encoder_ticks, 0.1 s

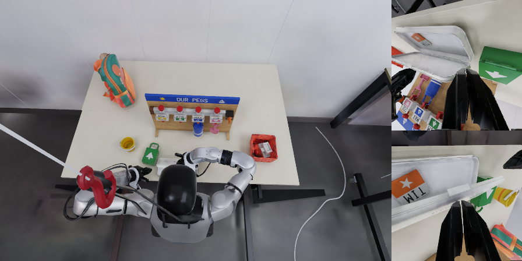R joints -82 -50 74 -19 -11 -13 46, 214 42 91, 1 58 -81, 0 81 58, 0. L joints -55 123 -90 -41 83 -1 18, 184 177 73, 48 -53 -70, 39 84 -37, 0. Camera -107 -45 1069, 46 1 -89, 4 -100 1
1112,1477,2893,1827,1923,1896,2576,0,1423,3452,1021,1580,2992,2040,2250,0

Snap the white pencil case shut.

1136,1483,2912,1779,1886,1946,2570,0,1419,3456,1022,1581,2989,2044,2252,0
